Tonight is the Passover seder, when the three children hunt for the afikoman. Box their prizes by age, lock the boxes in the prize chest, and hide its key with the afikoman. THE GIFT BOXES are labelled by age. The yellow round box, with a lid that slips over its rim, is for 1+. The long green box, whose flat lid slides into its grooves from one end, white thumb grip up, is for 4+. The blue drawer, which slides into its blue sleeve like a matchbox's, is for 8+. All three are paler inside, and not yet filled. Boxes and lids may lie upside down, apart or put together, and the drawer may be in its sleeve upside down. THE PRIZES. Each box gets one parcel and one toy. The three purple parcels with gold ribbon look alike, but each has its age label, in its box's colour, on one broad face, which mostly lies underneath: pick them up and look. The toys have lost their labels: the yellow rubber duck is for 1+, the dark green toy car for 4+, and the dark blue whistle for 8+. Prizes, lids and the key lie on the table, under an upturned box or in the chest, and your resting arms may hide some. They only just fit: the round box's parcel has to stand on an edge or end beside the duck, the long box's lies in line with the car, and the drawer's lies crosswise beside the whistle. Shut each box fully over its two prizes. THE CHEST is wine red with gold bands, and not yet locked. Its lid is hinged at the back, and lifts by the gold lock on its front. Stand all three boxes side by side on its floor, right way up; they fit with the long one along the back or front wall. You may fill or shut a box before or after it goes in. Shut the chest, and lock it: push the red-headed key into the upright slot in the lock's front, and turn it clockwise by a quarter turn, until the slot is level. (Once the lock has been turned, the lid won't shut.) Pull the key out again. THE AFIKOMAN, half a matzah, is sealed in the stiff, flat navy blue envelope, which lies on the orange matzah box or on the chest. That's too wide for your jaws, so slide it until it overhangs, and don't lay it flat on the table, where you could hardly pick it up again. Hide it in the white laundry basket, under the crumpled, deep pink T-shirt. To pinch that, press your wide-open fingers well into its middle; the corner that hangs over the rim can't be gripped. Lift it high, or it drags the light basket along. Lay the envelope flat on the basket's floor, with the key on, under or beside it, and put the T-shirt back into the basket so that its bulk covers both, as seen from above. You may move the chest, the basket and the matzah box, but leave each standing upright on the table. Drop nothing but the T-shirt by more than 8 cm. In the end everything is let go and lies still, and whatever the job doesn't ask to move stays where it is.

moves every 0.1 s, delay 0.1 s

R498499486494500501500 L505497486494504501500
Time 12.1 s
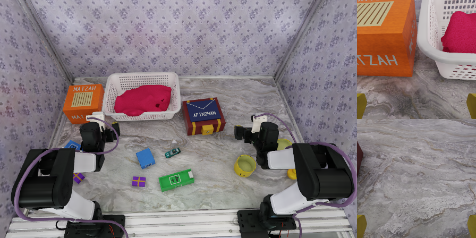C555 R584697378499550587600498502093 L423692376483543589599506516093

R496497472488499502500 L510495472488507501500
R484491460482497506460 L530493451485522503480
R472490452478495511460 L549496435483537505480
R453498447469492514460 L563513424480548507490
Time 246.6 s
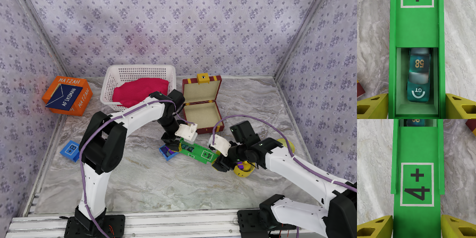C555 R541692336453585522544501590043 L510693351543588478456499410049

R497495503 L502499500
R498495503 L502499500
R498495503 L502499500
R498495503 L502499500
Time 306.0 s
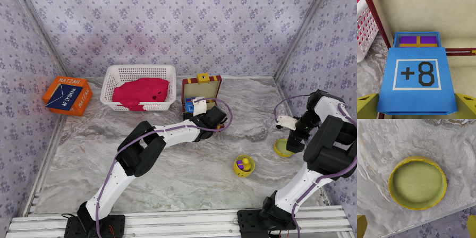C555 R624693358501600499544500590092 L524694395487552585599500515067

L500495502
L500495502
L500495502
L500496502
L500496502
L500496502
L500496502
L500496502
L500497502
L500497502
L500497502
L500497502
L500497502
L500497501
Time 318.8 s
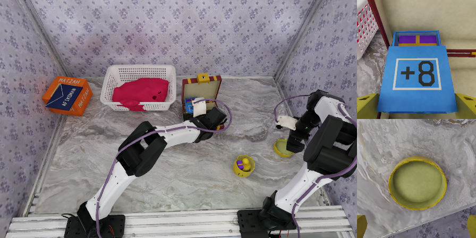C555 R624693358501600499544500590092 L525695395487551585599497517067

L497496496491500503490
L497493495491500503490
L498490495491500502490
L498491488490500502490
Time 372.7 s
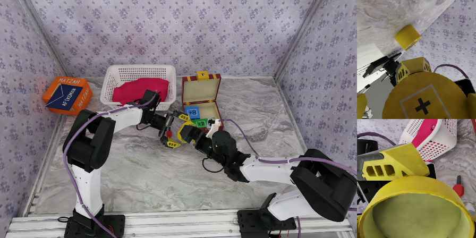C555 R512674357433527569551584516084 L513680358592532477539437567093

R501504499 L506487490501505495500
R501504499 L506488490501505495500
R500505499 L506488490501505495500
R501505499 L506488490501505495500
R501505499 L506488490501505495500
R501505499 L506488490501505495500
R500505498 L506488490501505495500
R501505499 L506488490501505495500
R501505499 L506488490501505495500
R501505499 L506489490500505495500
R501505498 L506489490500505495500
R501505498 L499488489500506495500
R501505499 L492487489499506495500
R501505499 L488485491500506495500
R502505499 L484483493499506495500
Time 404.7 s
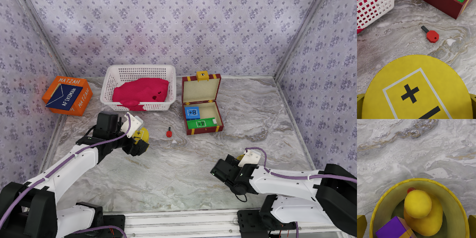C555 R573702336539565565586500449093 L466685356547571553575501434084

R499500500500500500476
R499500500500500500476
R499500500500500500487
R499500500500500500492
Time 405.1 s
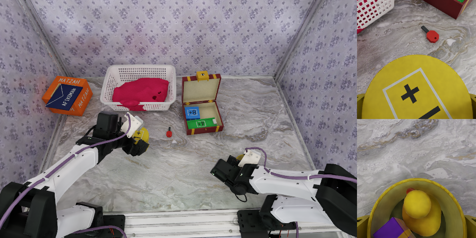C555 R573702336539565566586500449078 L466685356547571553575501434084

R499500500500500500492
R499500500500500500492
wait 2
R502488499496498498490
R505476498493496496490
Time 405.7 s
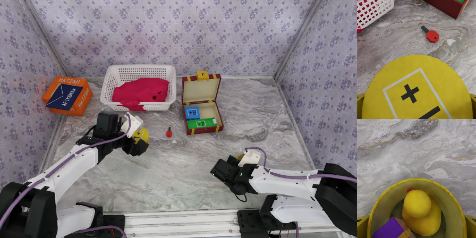C555 R573702336539564566586500448078 L466685356547571553575501434084

R494462510490490499490
R485456522487484503490
R472464539485475505490
R462474549484466507490
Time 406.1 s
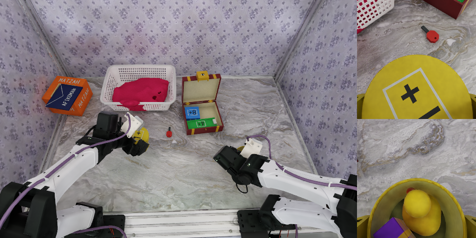C555 R571692340536567565587501451078 L466685356547571553575501434084

R455481558488458507490
R447480566495453509490
R443473573507449508490
R441466578516446507490
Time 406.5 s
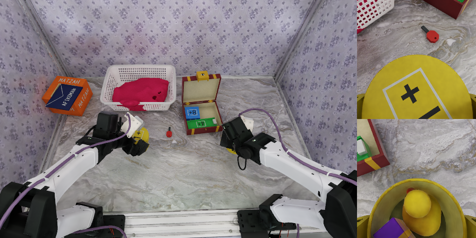C555 R565687355518579559596498474078 L466685356547571553575501434084

R445465578522451505490
R450464578526456503490
R456469574524467503490
R462473570520476503490
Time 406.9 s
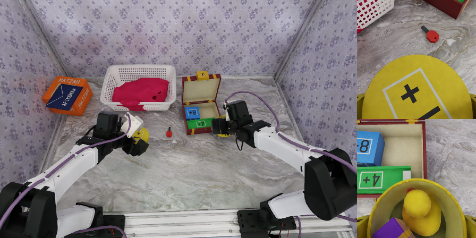C555 R553686376489576564599500516078 L466685356547571553575501434084

R466476570517484505490
R469478570514489506490
R474483559513492506490
R478487548513493506490
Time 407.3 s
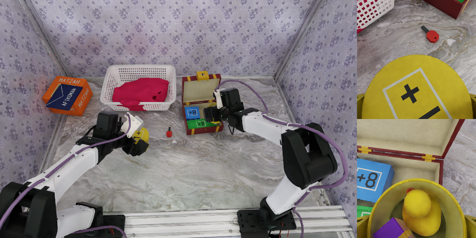C555 R546687394483572567596498527078 L466685356547571553575501434084

R482494531511493506490
R485499523509493506490
R487492519509494506490
R488488516508494506490
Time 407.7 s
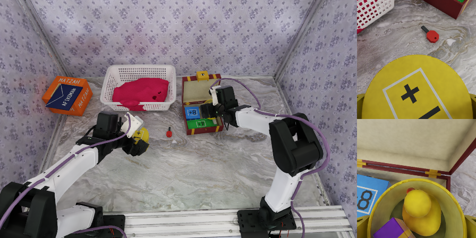C555 R543691401482571568596498528078 L466685356547571553575501434084

R490488513507495505490
R491487512507495505490
R491487512507495505490
R491487512507495505490
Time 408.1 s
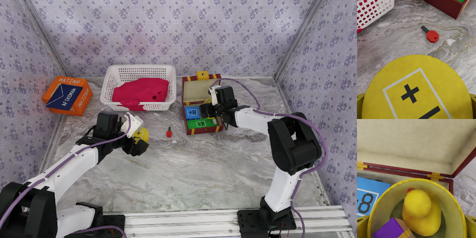C555 R542692402481570569596498529078 L466685356547571553575501434084

R492486511507496504490
R492485510507496503490
R493486508506497503490
R495489505504498502490
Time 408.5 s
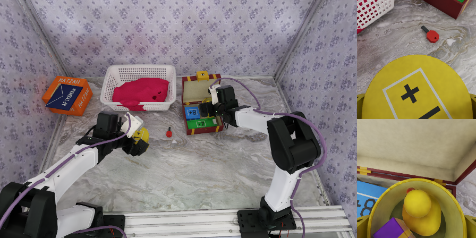C555 R541691403477567570595500531078 L466685356547571553575501434084

R498493503
R500497501
hold
hold
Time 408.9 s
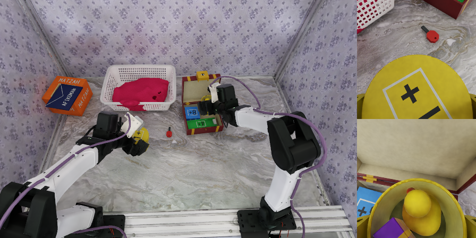C555 R540689405475565572594501533078 L466685356547571553575501434084

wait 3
R502500500
R503501501501501500490
R503505501
R502509500
R502513499
R502519497
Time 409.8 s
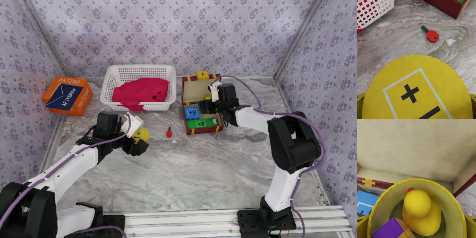C555 R540688406474563573595501532078 L466685356547571553575501434084

R503525495
R503530494497500499490
R503533493496500498490
R503533493497500499490
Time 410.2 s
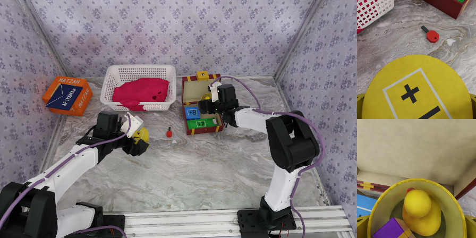C555 R540689407474561575595501532078 L466685356547571553575501434084

R502532492496500498490
R503532491496500498490
R503531490495500498490
R503531490495500498490
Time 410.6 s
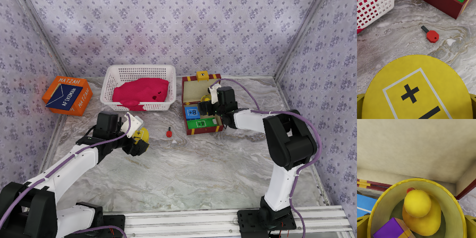C555 R540691407474560575595501532078 L466685356547571553575501434084

R503530490494500498490
R503530490494500498490
R503530490494500498490
R503531490493500498490
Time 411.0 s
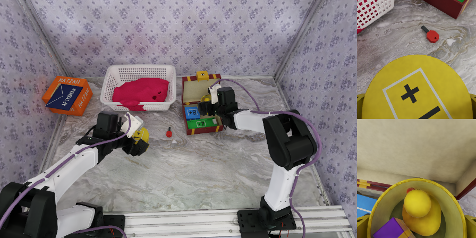C555 R540691407474560576595501532078 L466685356547571553575501434084

R503530490493500498490
R503530489492500497490
R504529488492500497490
R504529488491500497490
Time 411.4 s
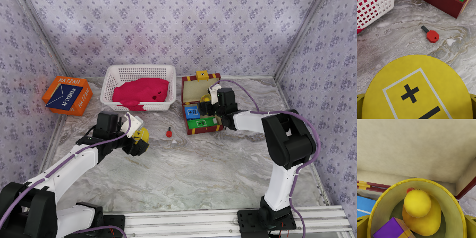C555 R540692408473558577595501533078 L466685356547571553575501434084

R504528488491500497490
R504528488491501497490
R504528487490501497490
R504528487490501497490
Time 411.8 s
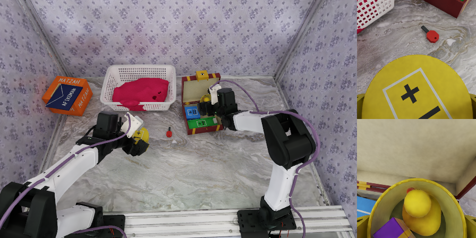C555 R540692408473557577594500533078 L466685356547571553575501434084

R504528487490501497490
R504528487490501497490
R500500500500500500490
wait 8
R500499499
R501496498
R502495496
R503494494
R504494491
R506494489
R505494489
R505493490
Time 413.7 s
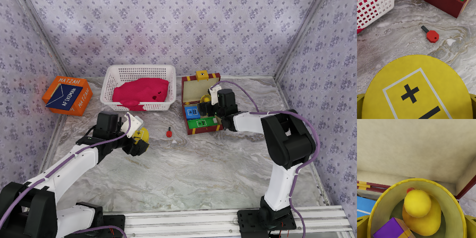C555 R540692408473556578594500533078 L466685356547571553575501434084

R505493490
R505493490
R505493490
R505493490
R503493492
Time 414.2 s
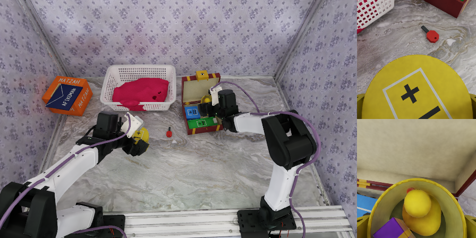C555 R540692407473556578594500533078 L466685356547571553575501434084

R501491497
R498485503503500501490
R497484505504500502490
R497487505504500501490
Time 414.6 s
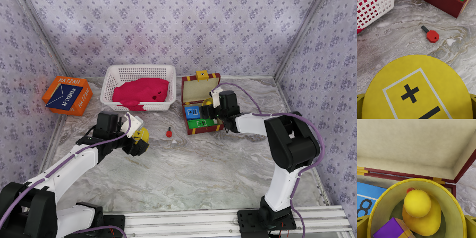C555 R542693404474561575595500533078 L466685356547571553575501434084

R497490505503500501490
R497492505503500501490
R497493505
R497493505
R497493505
R497493505
R498494505
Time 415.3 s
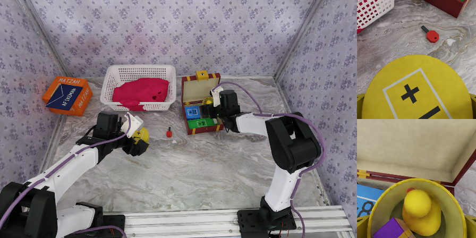C555 R542692404474560576595500533078 L466685356547571553575501434084

R499496503
R499498502
hold
hold
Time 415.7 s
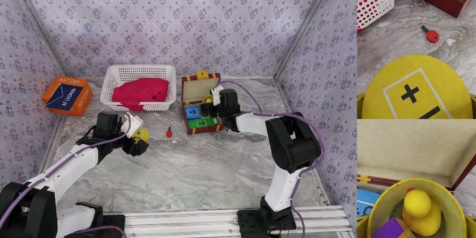C555 R542690405473558577595500533078 L466685356547571553575501434084

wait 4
R501502500
hold
hold
hold
R499503499
R498504498
R499506498
R499508498
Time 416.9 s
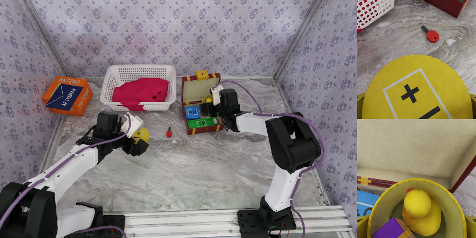C555 R542690405473557577595500533078 L466685356547571553575501434084

R498511498498499500490
R499515497497499500490
R499518496496500499490
R500521497496500499490
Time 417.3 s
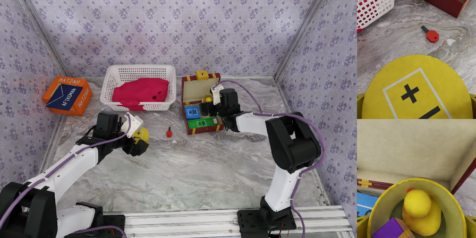C555 R542689406473556578595500533078 L466685356547571553575501434084

R500521496496500499490
R499520496495500499490
R500520496495500499490
R500519496495500499490
R500519496495500499490
R500519496496500499490
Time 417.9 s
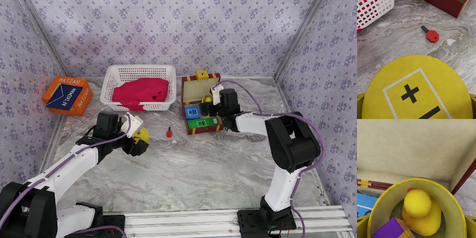C555 R541690406473556578595500532078 L466685356547571553575501434084

R500517496496500499490
R500511496
R499505497
R500504497
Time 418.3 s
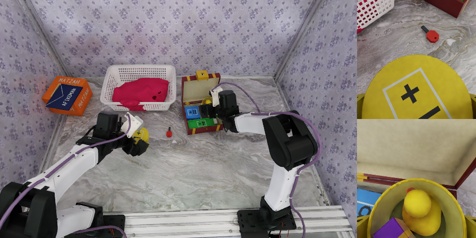C555 R542693405474559577595501532078 L466685356547571553575501434084

R500503497
R500503497
R500503497
R500503497
R501503498
R501502499
hold
